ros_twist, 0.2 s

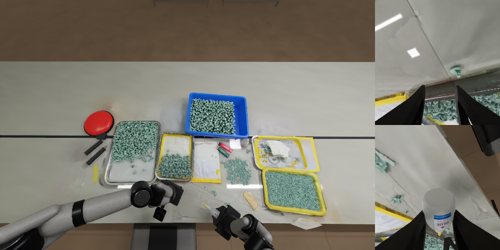R 283 -297 55, 25 36 -90, -82 57 0, 29. L 383 -109 45, 24 -10 -97, 41 91 1, 34. Camera 338 -176 791, 45 0 -89, 1 -100 0

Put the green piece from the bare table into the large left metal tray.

right_twist: {linear: {x: 0.000, y: 0.000, z: 0.000}, angular: {x: 0.00, y: 0.00, z: 0.00}}
right_gripper: {position: 0.019}
left_twist: {linear: {x: 0.009, y: 0.016, z: -0.001}, angular: {x: -0.01, y: -0.01, z: 0.12}}
left_gripper: {position: 0.034}
